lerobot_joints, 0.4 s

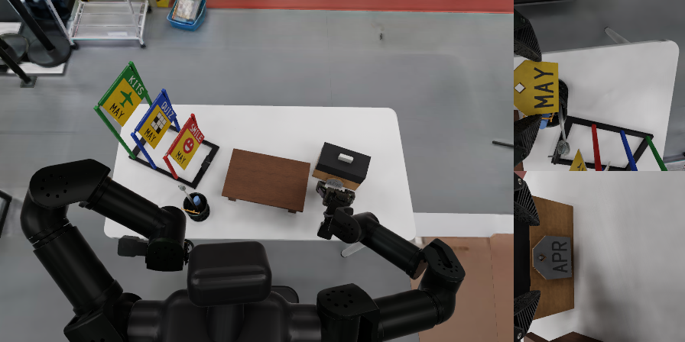R joints -45 -71 78 -112 76 0 53, 479 -359 83, 62 -19 -76, 31 95 1, 76. L joints -129 31 -130 -152 -51 -59 -64, 266 200 223, 46 16 -87, 89 -10 45, 63. Camera 35 -48 1315, 37 -1 -93, 2 -100 2
{"right_j1.pos": -45.2, "right_j2.pos": -71.1, "right_j3.pos": 77.6, "right_j4.pos": -112.0, "right_j5.pos": 75.5, "right_j6.pos": 0.5, "right_j7.pos": 52.6, "right_grip.pos": 82, "left_j1.pos": -128.6, "left_j2.pos": 31.2, "left_j3.pos": -130.4, "left_j4.pos": -152.0, "left_j5.pos": -50.7, "left_j6.pos": -59.3, "left_j7.pos": -63.7, "left_grip.pos": 68}

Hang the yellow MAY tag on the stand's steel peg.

{"right_j1.pos": -45.2, "right_j2.pos": -71.1, "right_j3.pos": 77.6, "right_j4.pos": -112.0, "right_j5.pos": 75.5, "right_j6.pos": 0.5, "right_j7.pos": 52.6, "right_grip.pos": 82, "left_j1.pos": -127.6, "left_j2.pos": 40.5, "left_j3.pos": -126.1, "left_j4.pos": -151.5, "left_j5.pos": -43.1, "left_j6.pos": -43.3, "left_j7.pos": -72.1, "left_grip.pos": 57}
